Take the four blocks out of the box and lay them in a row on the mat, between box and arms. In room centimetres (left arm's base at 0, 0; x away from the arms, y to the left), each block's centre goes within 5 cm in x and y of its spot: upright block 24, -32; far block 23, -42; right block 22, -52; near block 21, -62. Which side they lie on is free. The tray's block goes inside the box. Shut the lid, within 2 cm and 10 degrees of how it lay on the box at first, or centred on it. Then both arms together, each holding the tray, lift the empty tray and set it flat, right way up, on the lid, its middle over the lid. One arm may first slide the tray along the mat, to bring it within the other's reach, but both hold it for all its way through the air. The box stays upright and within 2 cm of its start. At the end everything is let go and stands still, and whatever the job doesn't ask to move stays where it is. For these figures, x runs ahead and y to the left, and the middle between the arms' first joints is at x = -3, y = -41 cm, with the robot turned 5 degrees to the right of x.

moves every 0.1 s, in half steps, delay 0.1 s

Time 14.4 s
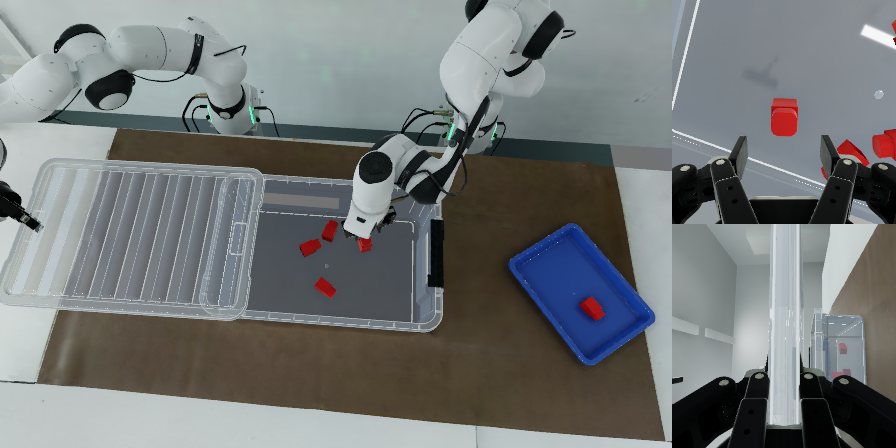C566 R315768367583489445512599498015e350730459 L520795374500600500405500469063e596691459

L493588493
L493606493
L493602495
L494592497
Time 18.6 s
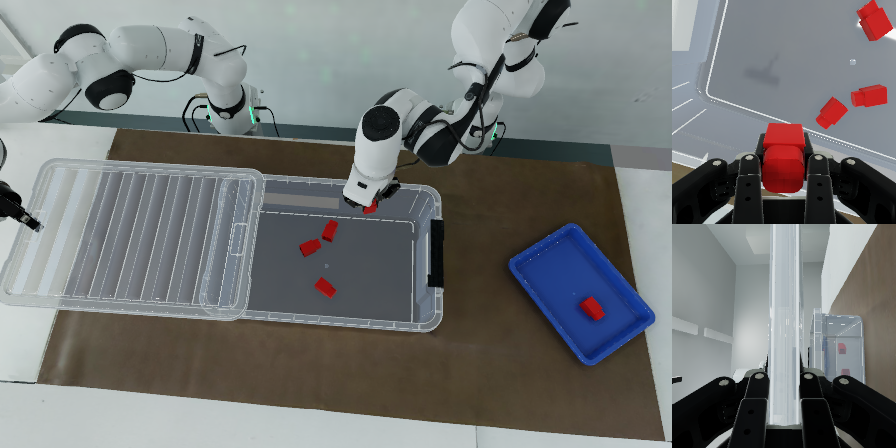C566 R315768367583489446512599497015e350730459 L520762383499600501403500475030e601687472

L569506682498534498490
L574518685496534498490
L576522685494536499490
L567566656492530501490
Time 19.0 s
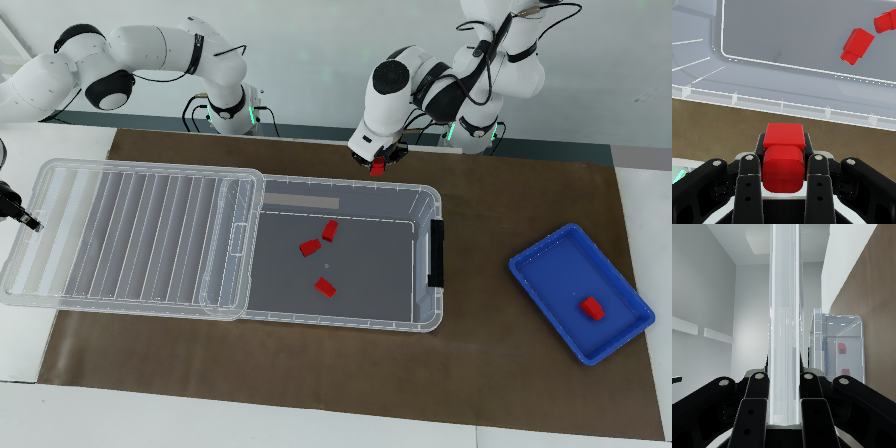C566 R315768367583489446512599497015e350730459 L526761409500600503400500495030e609684493

L560606629492522501490
L542654574492512503490
L526682534494506505490
L513694507496502504490
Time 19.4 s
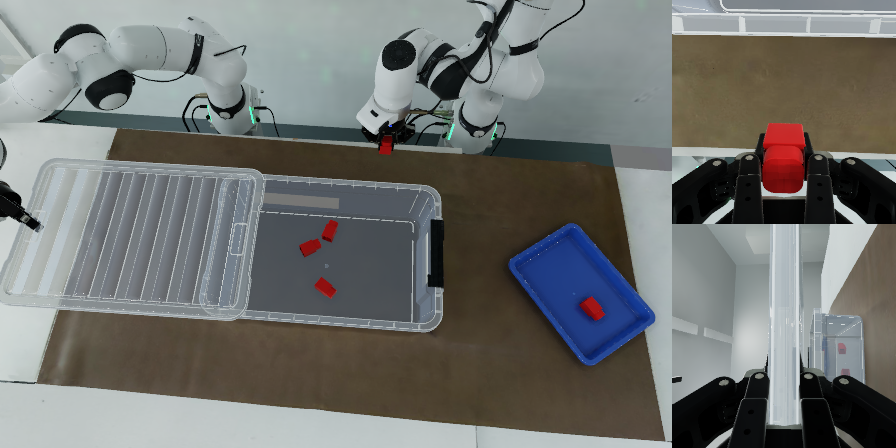C566 R315768367583489446511599497015e350730459 L533775429502600502400501507030e617687509

L506694497
L496668496
L490644497
L485610495
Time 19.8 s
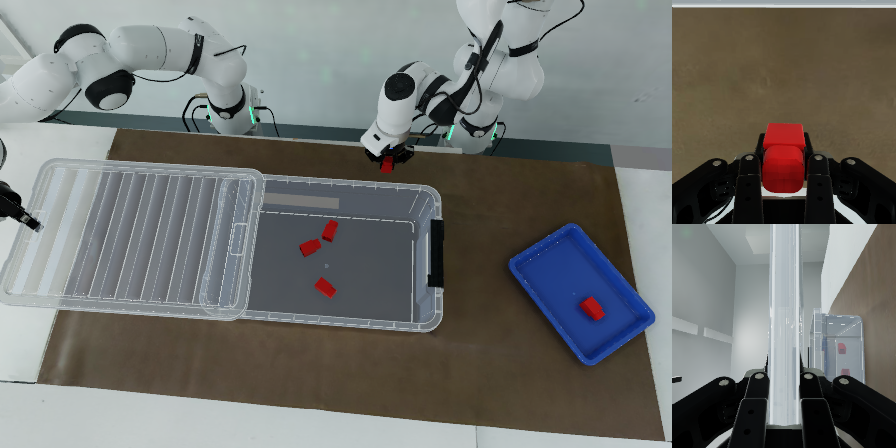C566 R315768367583489446511599497015e350730459 L536801430501600500400501508030e614686505

L485586493
L487554491
L489530491
L491514491494498501521
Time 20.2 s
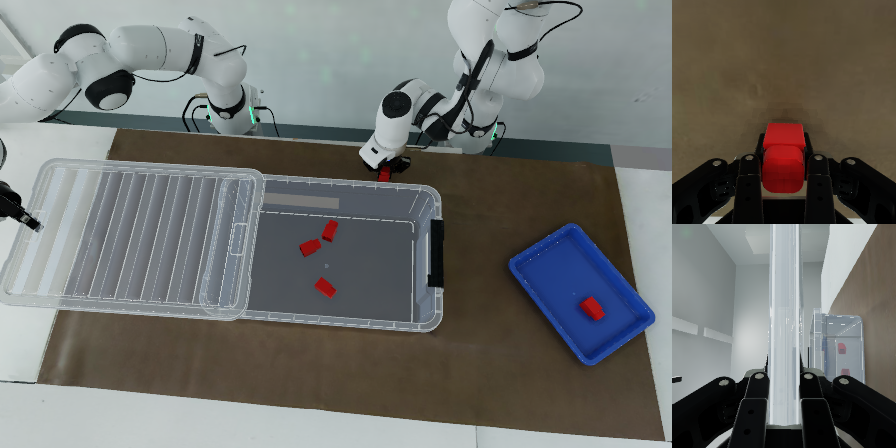C566 R315768367583489446511599497015e350730459 L536814430500600503400500508030e609684497

L493506491494498501521
L493504491494498501521
L495506492496496500515
L499474494
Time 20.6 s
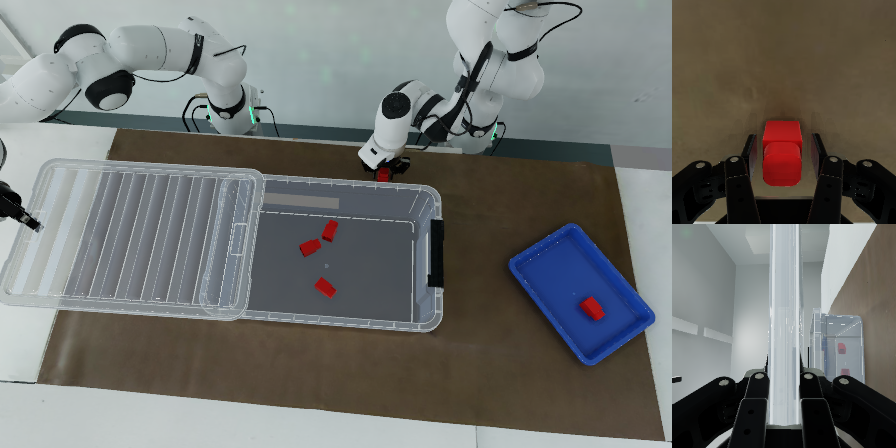C566 R315768367583489446511599497015e350730459 L535814430499600502400499508050e609684496

L502442496
L502384498
L504332500
L506294501
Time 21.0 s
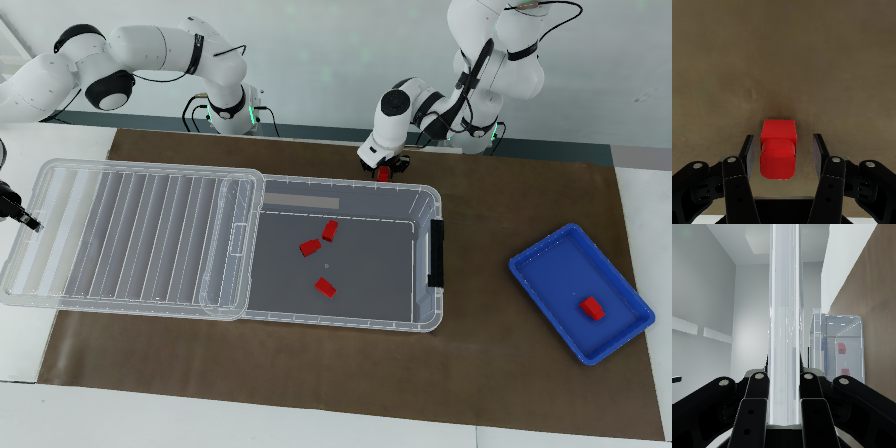C566 R315768367583489446511599497015e350730459 L534808428500600501400500506051e610685499

L507278505
L492296483498492502512
L476318458498484502512
L446378411500462502512
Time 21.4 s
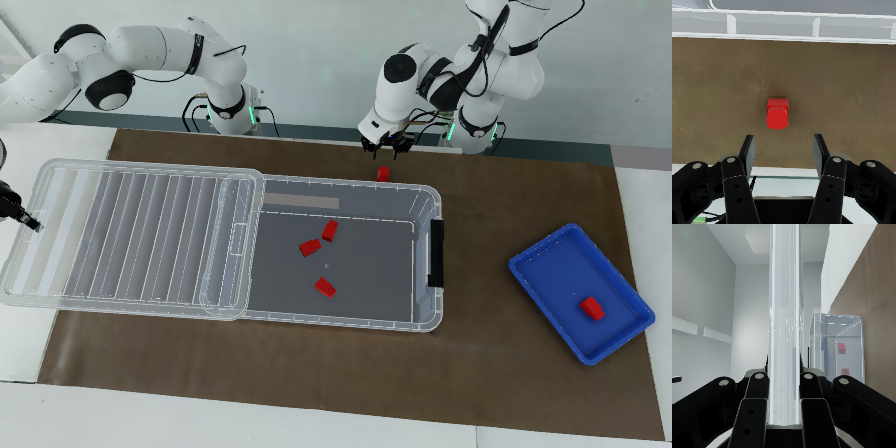C566 R315768367583489446511599497015e350730459 L532779426499600499400499503057e616686509

L422430373502444502500
L402474349506434503500
L386500337511432505500
L375508328511432507500
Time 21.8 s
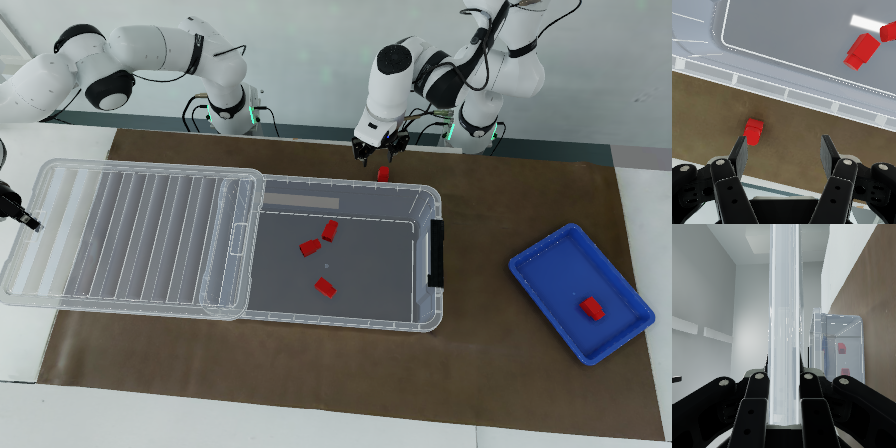C566 R315768367583489446511599497015e350730459 L524765410497600494403496475064e610685499

L373506326509432507500
L373502326507432507500
L375498328505430510500
L390516336505436508500
